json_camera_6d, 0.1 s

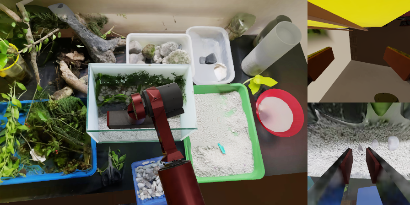R -63 76 745, -10 24 97, 99 -2 11, 23. L -578 221 276, -12 3 99, 6 100 -2, 92. Camera 780, 10 -31 -94
{"right": {"position": [-0.063, 0.076, 0.745], "rotation": [-0.044, -0.971, 0.233, 0.994, -0.019, 0.109], "gripper": 0.023}, "left": {"position": [-0.578, 0.221, 0.276], "rotation": [0.991, -0.055, 0.123, 0.058, 0.998, -0.023], "gripper": 0.092}}

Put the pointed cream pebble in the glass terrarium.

{"right": {"position": [-0.063, 0.077, 0.745], "rotation": [-0.044, -0.971, 0.234, 0.994, -0.019, 0.109], "gripper": 0.023}, "left": {"position": [-0.578, 0.221, 0.276], "rotation": [0.991, -0.057, 0.125, 0.060, 0.998, -0.022], "gripper": 0.092}}
